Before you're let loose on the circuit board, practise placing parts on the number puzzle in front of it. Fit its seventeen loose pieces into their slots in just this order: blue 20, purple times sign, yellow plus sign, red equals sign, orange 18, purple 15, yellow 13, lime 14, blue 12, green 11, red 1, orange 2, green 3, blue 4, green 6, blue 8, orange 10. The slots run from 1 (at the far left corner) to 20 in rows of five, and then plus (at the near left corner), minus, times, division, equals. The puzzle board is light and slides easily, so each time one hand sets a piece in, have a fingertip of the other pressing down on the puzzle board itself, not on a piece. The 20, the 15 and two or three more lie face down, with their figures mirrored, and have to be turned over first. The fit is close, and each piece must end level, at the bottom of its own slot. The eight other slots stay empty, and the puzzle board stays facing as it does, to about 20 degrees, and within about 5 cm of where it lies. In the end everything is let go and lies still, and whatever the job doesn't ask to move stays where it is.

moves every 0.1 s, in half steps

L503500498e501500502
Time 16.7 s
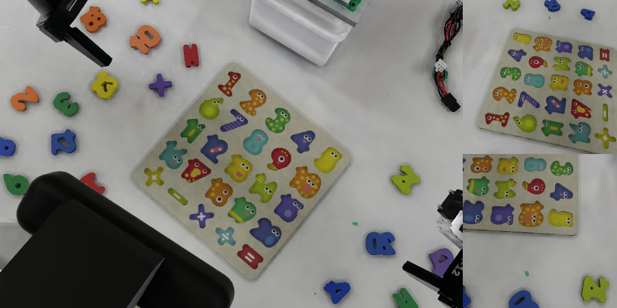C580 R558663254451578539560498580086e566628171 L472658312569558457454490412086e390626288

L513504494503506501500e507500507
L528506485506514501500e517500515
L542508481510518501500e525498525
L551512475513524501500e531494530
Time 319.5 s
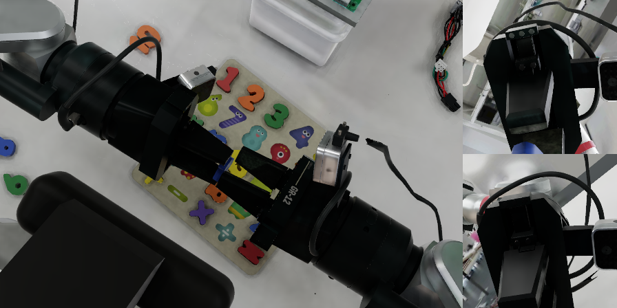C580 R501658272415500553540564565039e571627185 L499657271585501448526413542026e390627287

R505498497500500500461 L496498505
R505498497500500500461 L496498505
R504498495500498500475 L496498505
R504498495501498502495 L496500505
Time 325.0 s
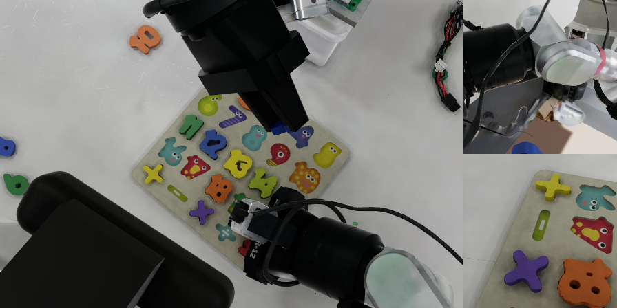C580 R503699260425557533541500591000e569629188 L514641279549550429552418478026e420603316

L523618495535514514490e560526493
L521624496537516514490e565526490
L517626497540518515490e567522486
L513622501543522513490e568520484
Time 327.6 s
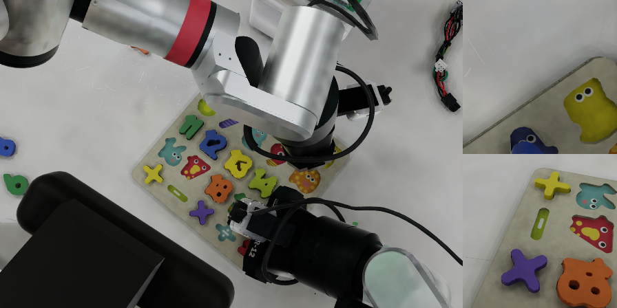C580 R502701261425557534540499591000e568630189 L525700290513599498529494405026e458612302

R502508496
R501508497
R502506499
R502506499
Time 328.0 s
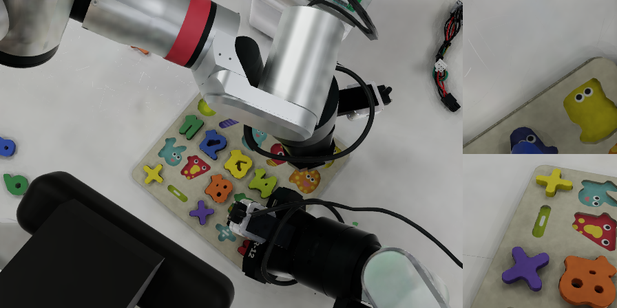C580 R502702260425557533540499592000e568631189 L525700290513599498529494405026e458612302

R503506498
R503506498
R505506497
R505508497
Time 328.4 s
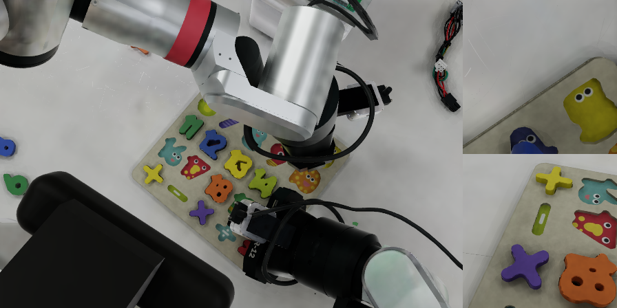C580 R502702260425557534540499592000e567631189 L525700290513599498529494405026e458612302

R505508497
R505508497
R505506497
R505506497
R505506497
R505506497
R505506497
R505506497
R505506497
R505506497 L500504500
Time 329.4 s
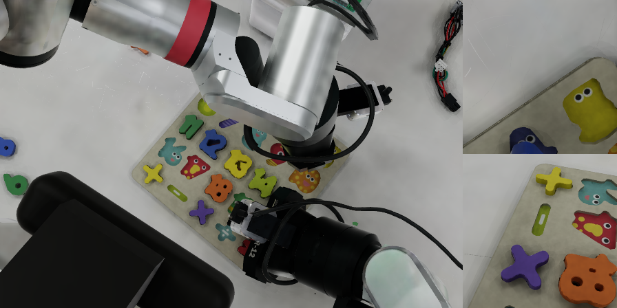C580 R502702261425557534540499592000e567631189 L525700290513599498529494405026e458612302

R505506497 L500506500
R505506497 L499506498
R505506497 L497508499
R505506497 L497510499
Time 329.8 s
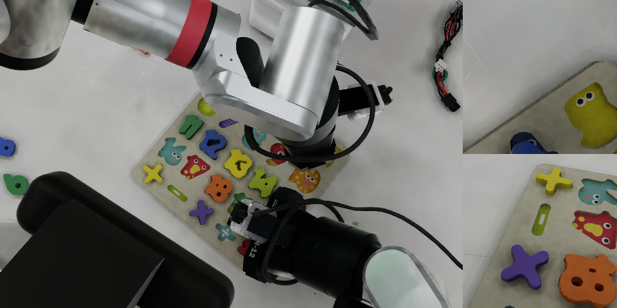C580 R502702261425557534540499592000e567631189 L525701290514599498529494405026e459613302

R505506497 L497510499
R505506497 L496510498
R505506497 L496510498
R505506497 L497508499
